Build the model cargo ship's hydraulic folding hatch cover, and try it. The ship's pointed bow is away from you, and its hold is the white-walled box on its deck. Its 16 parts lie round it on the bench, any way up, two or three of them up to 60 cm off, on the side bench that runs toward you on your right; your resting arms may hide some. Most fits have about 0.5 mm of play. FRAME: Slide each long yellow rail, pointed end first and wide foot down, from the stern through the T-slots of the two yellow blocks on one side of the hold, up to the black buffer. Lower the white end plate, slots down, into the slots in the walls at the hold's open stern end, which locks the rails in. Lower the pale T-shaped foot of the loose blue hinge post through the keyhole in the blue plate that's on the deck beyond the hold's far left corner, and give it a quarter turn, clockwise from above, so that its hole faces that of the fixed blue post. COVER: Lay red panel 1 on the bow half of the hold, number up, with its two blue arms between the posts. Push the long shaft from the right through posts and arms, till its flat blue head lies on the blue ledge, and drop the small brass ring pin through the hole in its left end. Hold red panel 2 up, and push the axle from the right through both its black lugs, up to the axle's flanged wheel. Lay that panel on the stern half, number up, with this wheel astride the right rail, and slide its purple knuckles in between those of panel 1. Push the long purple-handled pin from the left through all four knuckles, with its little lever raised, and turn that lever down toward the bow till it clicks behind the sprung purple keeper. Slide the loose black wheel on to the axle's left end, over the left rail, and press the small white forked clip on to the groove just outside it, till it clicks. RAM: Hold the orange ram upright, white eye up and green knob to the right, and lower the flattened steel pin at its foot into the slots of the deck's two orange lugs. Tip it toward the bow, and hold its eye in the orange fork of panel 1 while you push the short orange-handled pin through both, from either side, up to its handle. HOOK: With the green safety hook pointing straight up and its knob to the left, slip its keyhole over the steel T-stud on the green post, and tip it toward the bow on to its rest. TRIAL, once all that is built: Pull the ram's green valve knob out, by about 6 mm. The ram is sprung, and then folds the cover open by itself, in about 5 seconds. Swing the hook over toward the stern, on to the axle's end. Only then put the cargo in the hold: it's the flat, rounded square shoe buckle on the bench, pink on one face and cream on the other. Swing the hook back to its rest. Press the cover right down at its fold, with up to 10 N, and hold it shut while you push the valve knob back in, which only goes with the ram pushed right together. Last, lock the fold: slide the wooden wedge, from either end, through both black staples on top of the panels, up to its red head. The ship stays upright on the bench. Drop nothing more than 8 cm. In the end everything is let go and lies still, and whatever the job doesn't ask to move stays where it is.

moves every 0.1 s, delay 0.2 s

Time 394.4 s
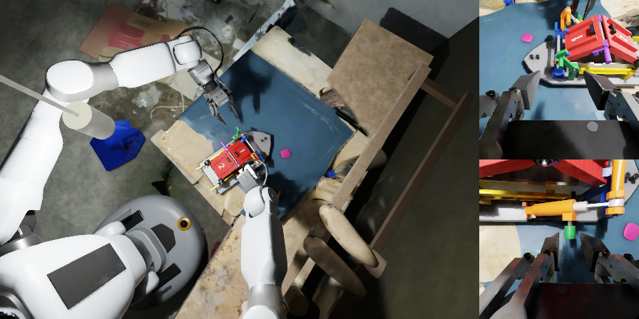C583 R509758271499594534578479559030e507626177 L486740321547564440420503440060e383653317

hold
hold
hold
hold
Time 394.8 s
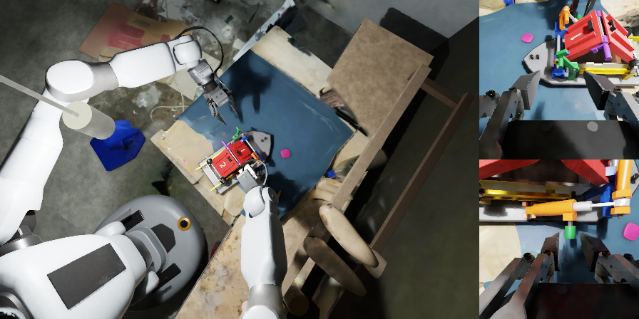C583 R509758271499594534578479559030e507626177 L486740321547564440420503440060e383653317

hold
hold
hold
hold
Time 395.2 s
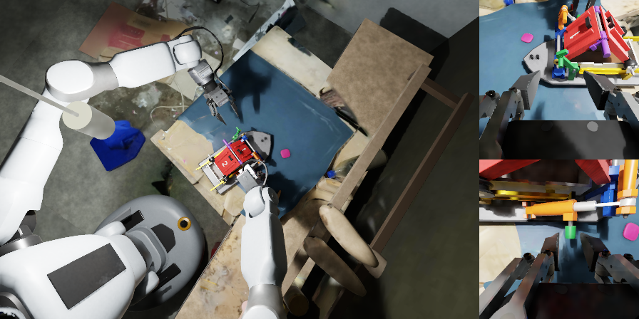C583 R509758271499594534578479559030e507626177 L486740321547564440420503440060e383653317

hold
hold
hold
hold
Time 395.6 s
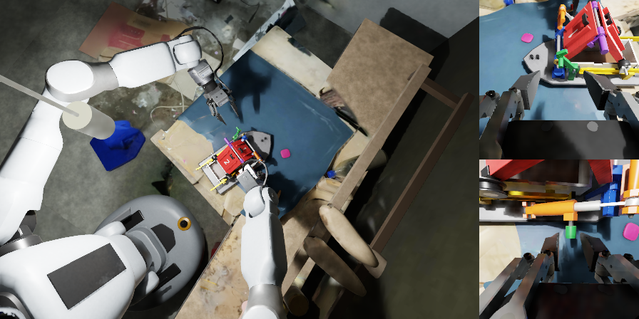C583 R509758271499594534578479559030e507626177 L486740321547564440420503440060e383653317

hold
hold
hold
hold
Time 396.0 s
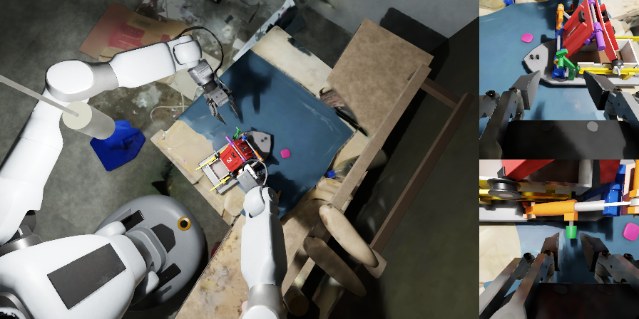C583 R509758271499594534578479559030e507626177 L486740321547564440420503440060e383653317

hold
hold
hold
hold
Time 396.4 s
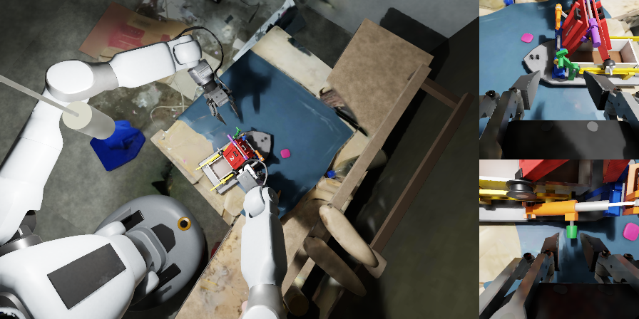C583 R509758271499594534578479559030e507624176 L486740321547564440420503440060e380651318

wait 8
R500488496 L498496500506499495500
R500476492 L497493500512499489500
R503467493501502500531 L495496492512501488463
R502465496501504501531 L498502483510502489463
R501472498501504501521 L499504485507502492473
R510478506502509502505 L499504489508501491492
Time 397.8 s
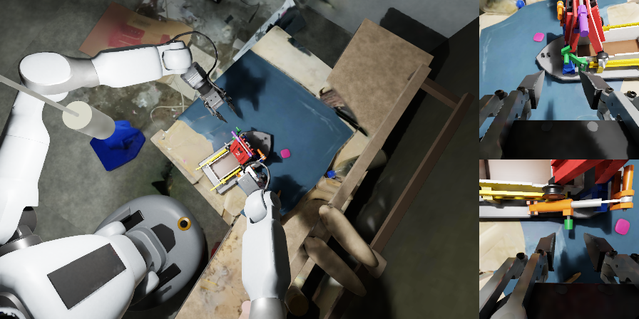C583 R510747268499594535580479556055e507619172 L486740321559566453423527442030e369647320

R518482511503515503500e498492499 L501506491511500488500
R528488518505517502500e498497506 L501508489512500488500
R532496520504517502500 L504509488512500488500
R532505519504518503500 L502505491506500493500
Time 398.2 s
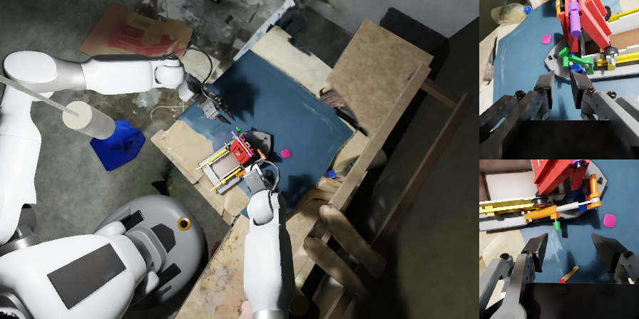C583 R515739272502592539590481540060e507616170 L487742320569562464429548448023e362647320

R531507521504518503500 L498503494
R530510520504517503500e498516517
R530511521504517503500e496515519 L499500502
R530515519504517502500 L499500502
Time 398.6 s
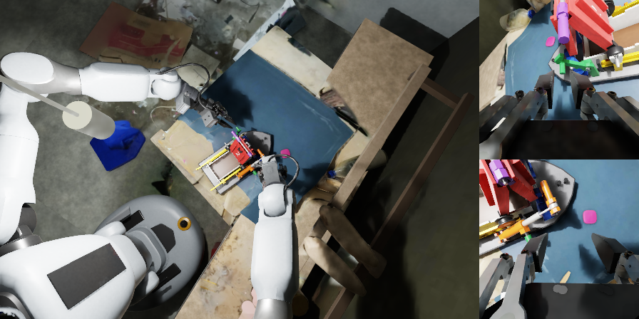C583 R527741281507590543598485515060e507622174 L488743317573560467432555451023e359648320

R529518518504518502500
R524522516503518503500
R521524516504517504500
R516526512504516503500
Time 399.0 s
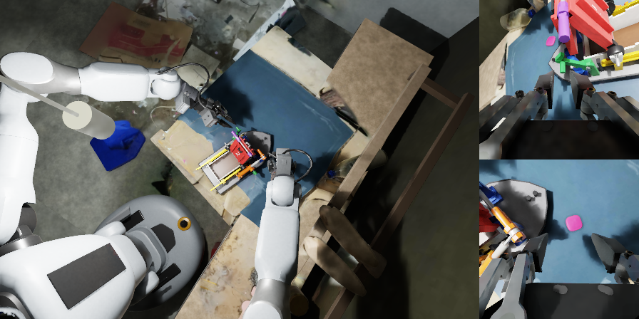C583 R538748288515588545599489489060e506631180 L488743318573560467433555451023e359648320

R513525508503514502500e494524512
R507521507503511502500e494518511
R506517504502508501500
R505515500500505501500
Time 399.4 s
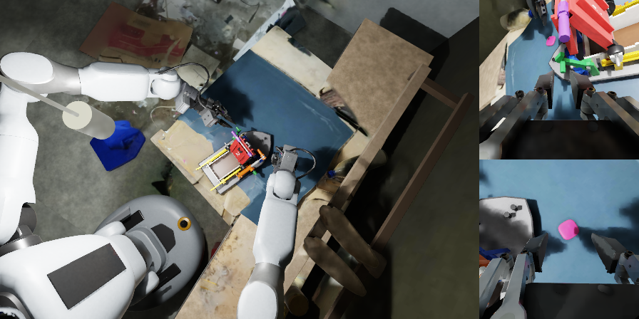C583 R542758292520586547595494470060e504641184 L488743318573560467433555451023e359648320

R503511502500503501500 Le497505499
R502509502501503501500 Le497505499
R501509501501503501500
R501508501
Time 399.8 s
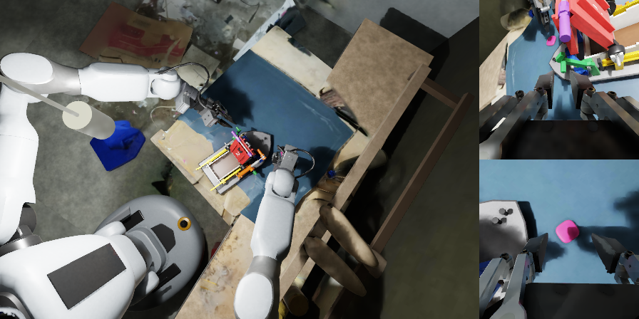C583 R544762292522586546593496465060e503646187 L488743318573560467433555451023e358649320

R502507502500503500500
R502507502501503500500
R501506501
R501503499
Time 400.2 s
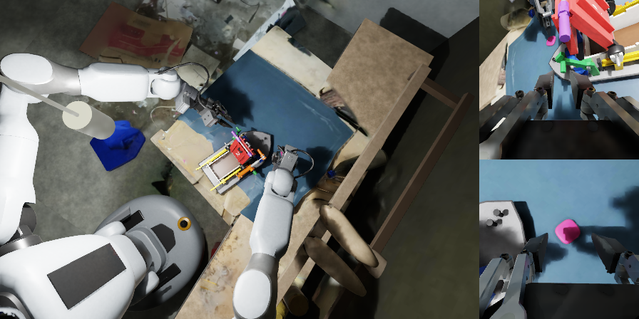C583 R544765293523586546592496462060e502648187 L488743318573560467433555451023e358649320

hold
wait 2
L503503498
L506506497
L508506496
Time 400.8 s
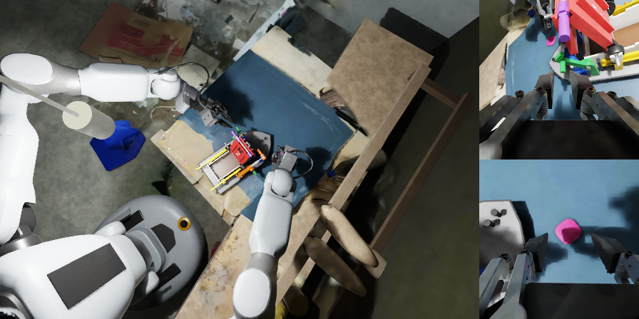C583 R544766293523586546592496461060e502649187 L488743318573560467433555451023e359649320

L505503499
L504503499
L506503498
L507504497
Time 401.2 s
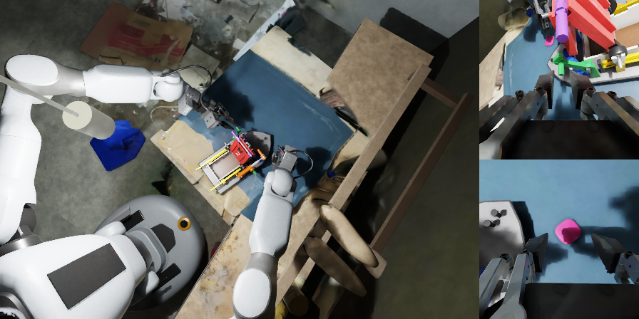C583 R544766293523586546592496461060e502649187 L490745317573560467432555451023e361650320

L507504498
L504503499
L502501499500500500495
L502499500500500500495
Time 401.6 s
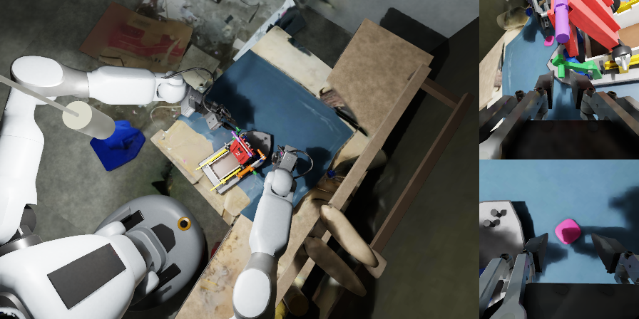C583 R544766293523586546592496461060e502649187 L492747316573560467432555451023e363651320

L502499500500500500495
L502499500500500500495
L502499500500500499495
L502498500500500499495
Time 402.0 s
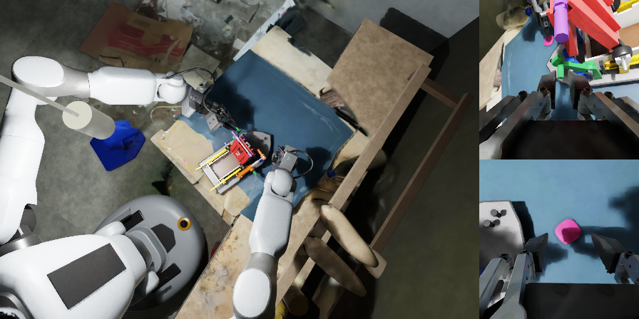C583 R544766293523586546592496461060e502649187 L492747316573560467432555451017e363651320

L501499500500500500495
L500500500500500500495
L501499500500500500495
L501499499500500500495
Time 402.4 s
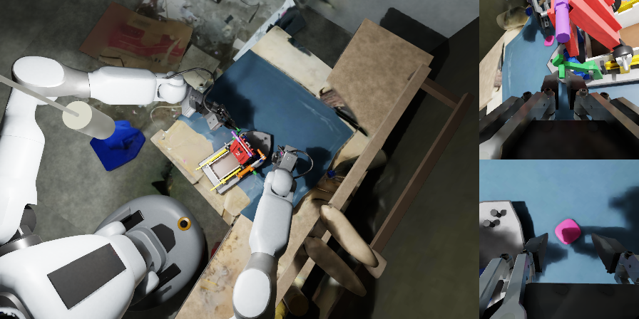C583 R544766293523586546592496461060e502649187 L492747316573560467432555451010e363651320

L500499499500500500495
L500499499500500500495
L500499499500500500495
L500499500500500500508
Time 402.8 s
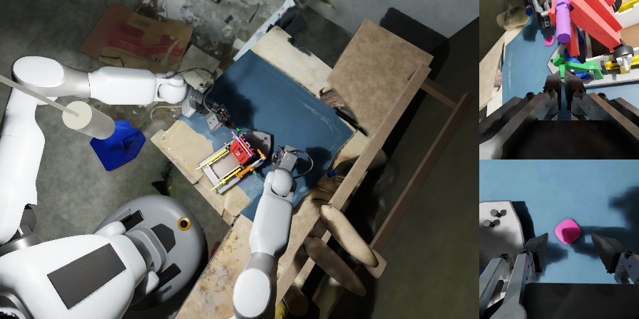C583 R544766293523586546592496461060e502649187 L492747316573560467432555451008e363651320

L500499500
hold
hold
L498498498
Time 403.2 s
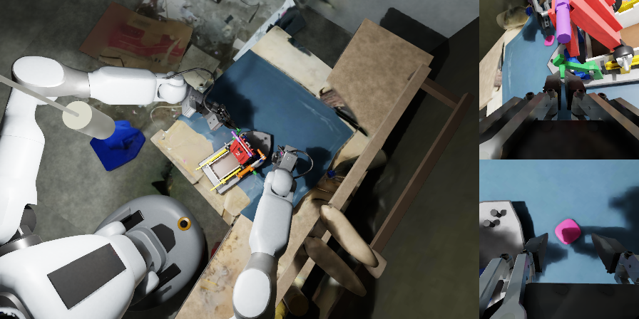C583 R544766293523586546592496461060e502649187 L492747316573560467432555451008e363651320

L496497496
L496497496
L496498495
L496498495
L496498495
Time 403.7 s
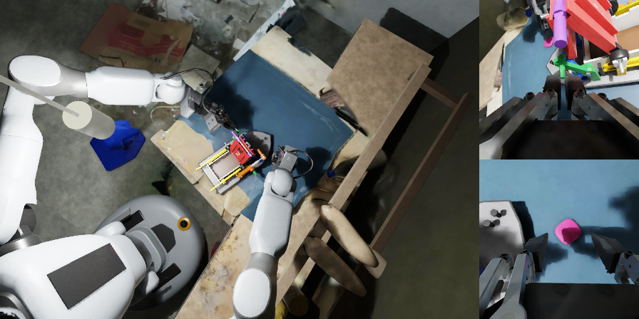C583 R544766293523586546592496461060e502649187 L491746315573560467432555451008e361650320

L495498495
L494499495
L495499495
L495500495
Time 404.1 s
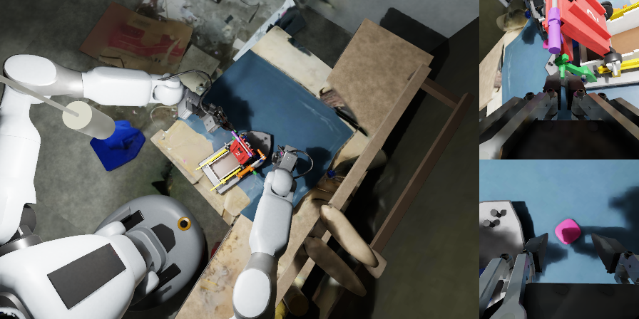C583 R544766293523586546592496461060e502649187 L489745313573560467432555451008e359650320

L494500495
L495500495
L495501495
L494501495
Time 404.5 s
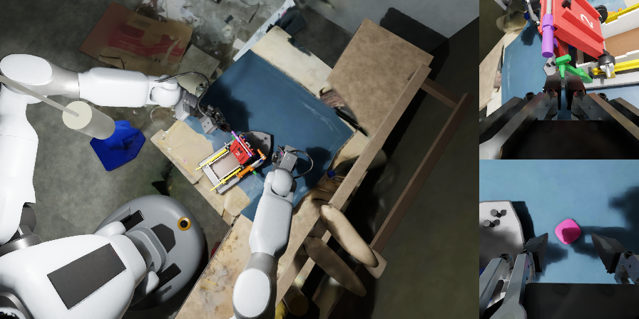C583 R544766293523586546592496461060e502649187 L487745312573560468433555451008e357649320

L494501495
L494502495
L494503495
L494503495500501500508
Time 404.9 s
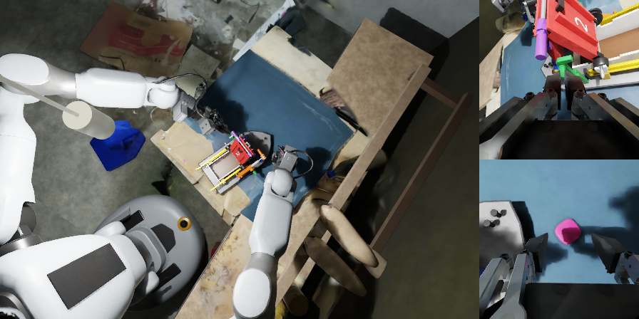C583 R544766293523586546592496461060e502649187 L486745310573560468433555451008e355649320

L493504495
L493505495
L494505495
L493505496
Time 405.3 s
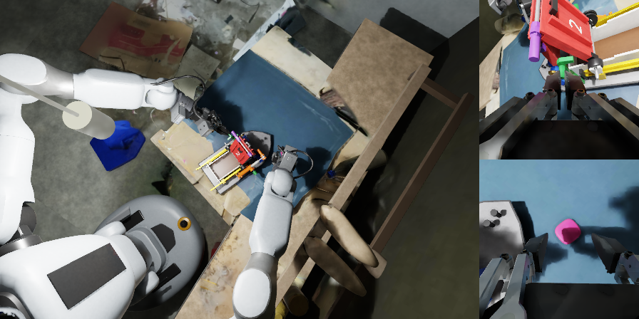C583 R544766293523586546592496461060e502649187 L484745309573560467433555451008e354649320

L492506496
L493506496
L494506496
L495506496
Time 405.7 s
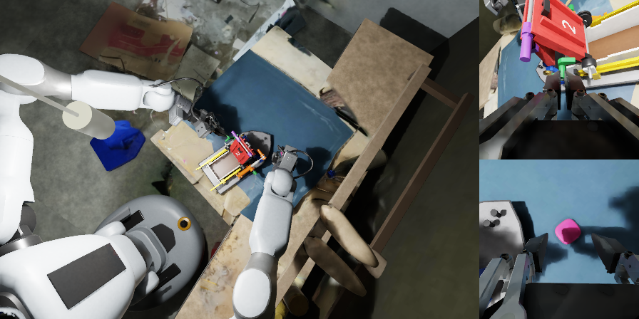C583 R544766293523586546592496461060e502649187 L482746308573560467432555451008e352649319

L495506497
L495507497
L494508496
L494508496
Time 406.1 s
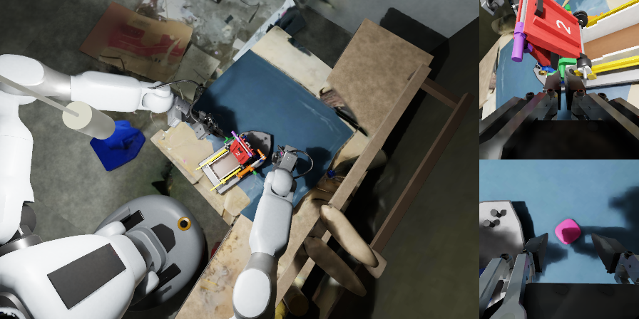C583 R544766293523586546592496461060e502649187 L481747307573560467433555451008e351649319

L494510496
L494510496
L494510497
L495509498
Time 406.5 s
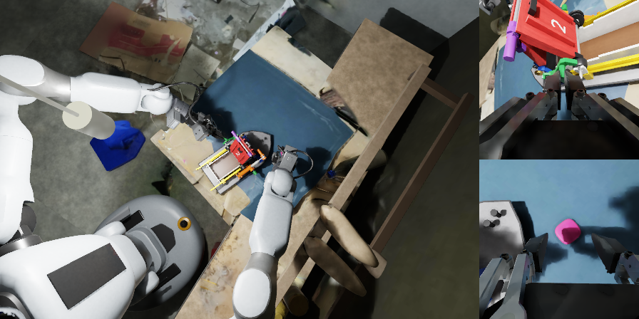C583 R544766293523586546592496461060e502649187 L479750306573560467433555451008e351650319

L496510498
L496509498
L496509498
L497509498
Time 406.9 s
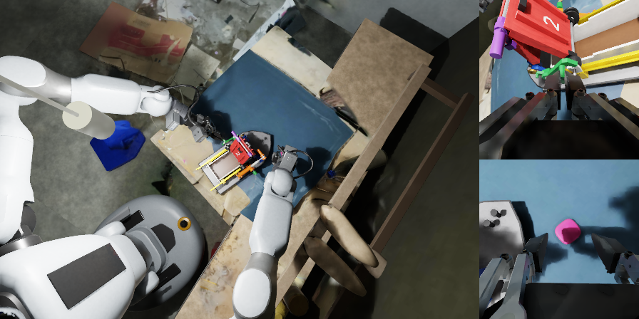C583 R544766293523586546592496461060e502649187 L478752305573560467432555451009e351651319

L498509498
L498509499
L499509499
L499508499
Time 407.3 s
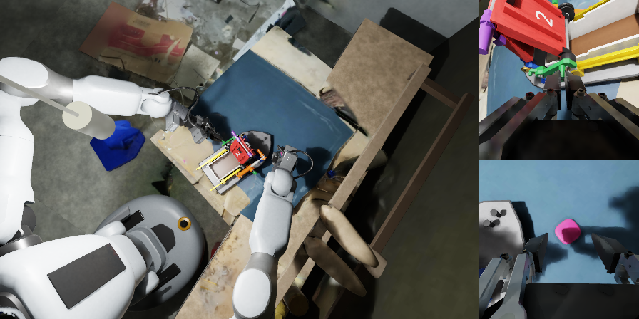C583 R544766293523586546592496461060e502649187 L477755305573560467432555451008e352652319

L499507500
L500508500
L500508500
L500505500
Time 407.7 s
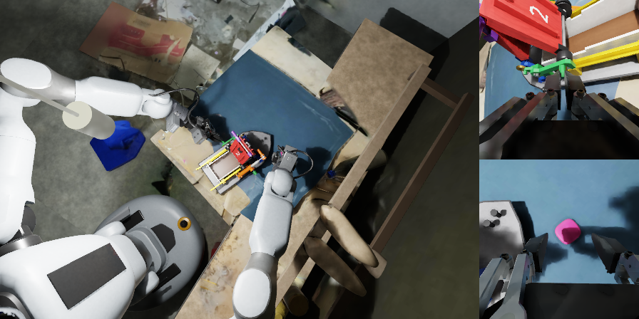C583 R544766293523586546592496461060e502649187 L477757305573560467432555451008e352653319

L500503500
L500502500
hold
hold
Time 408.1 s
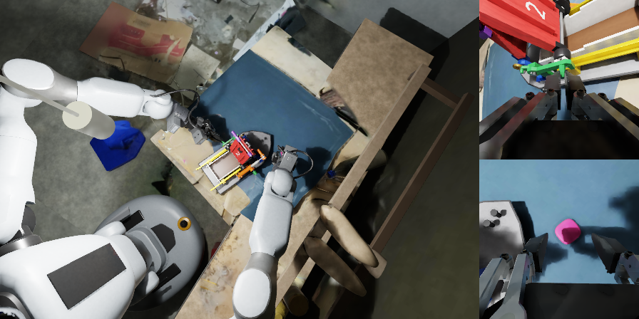C583 R544766293523586546592496461060e502649187 L477758305573560467432555451008e353653319

hold
L500501500500499500514
L500501500500500500509
L499500499500500500505
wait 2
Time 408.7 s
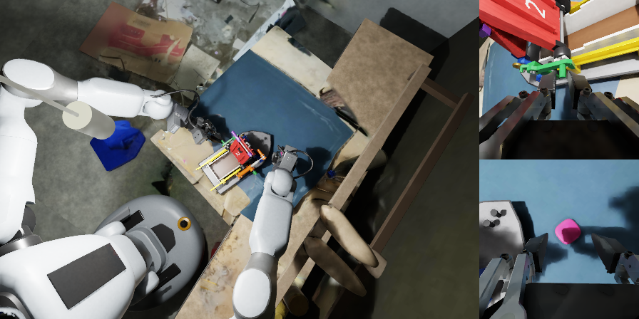C583 R544766293523586546592496461060e502649187 L477759305573560467432555451018e353653319

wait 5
R500503501499501499500
R500506501498501498500
R498506501498500498500
R499506500497500498500
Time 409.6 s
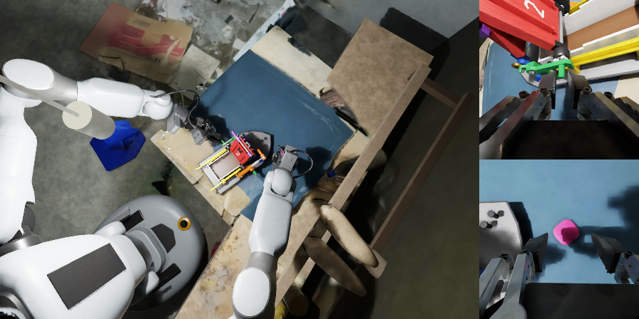C583 R545767293525586545592495460060e501650188 L477759305573560467432555451018e353653319

R501507500497501497500
R500506501
R499507500498500498500
R501506501498500498500
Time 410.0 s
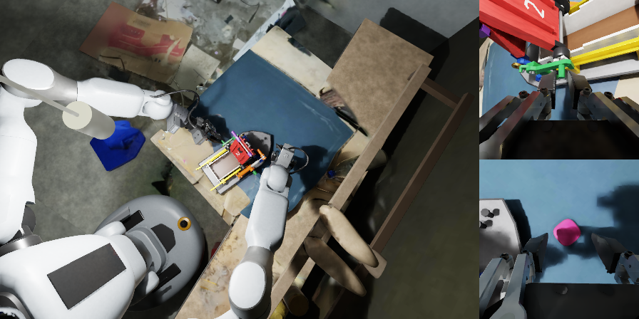C583 R544769294528586542591491460060e499652191 L477759305573560467432555451018e353653319

R499505501
R501506500498500498500
R502507500
R500506501
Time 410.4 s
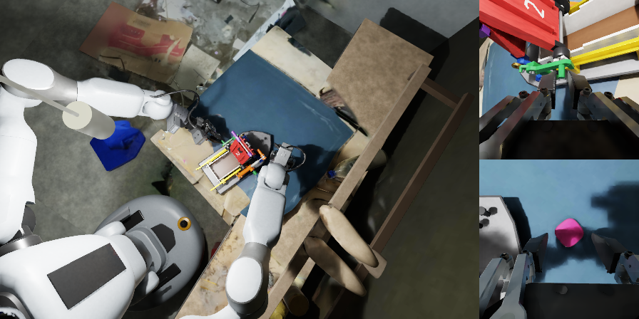C583 R545771294530586541591487459060e498653193 L477759305573560467432555451018e353653319

R502506501
R503506502
R500505501
R501505500e497510500
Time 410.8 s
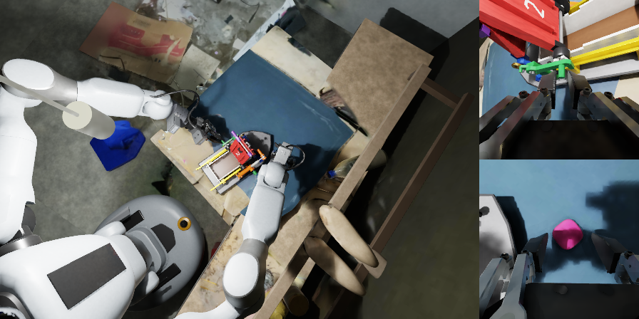C583 R545773295531586540591486460060e496656195 L477759305573560467432555451018e353653319

R502506501e496511501
R500506501
R500502501499501500460
R499501501499500500460
